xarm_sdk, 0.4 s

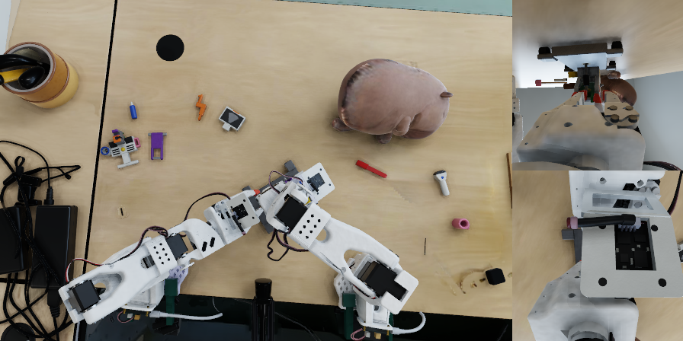R 123 -9 70, 8 8 -99, 82 57 11, 21. L 123 19 62, 50 -76 -41, 85 53 6, 19. Camera 101 17 669, 12 1 -99, 7 -100 0
right.set_servo_cartesian([123.0, -8.7, 69.9, 173.7, -1.1, 125.0])
right.set_gripper_position(158)
left.set_servo_cartesian([123.4, 18.6, 61.6, 172.2, 65.4, 114.8])
left.set_gripper_position(140)

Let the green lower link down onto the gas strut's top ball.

right.set_servo_cartesian([123.0, -8.6, 69.8, 173.7, -1.1, 124.9])
right.set_gripper_position(139)
left.set_servo_cartesian([125.5, 19.8, 59.7, 171.6, 65.6, 114.7])
left.set_gripper_position(141)
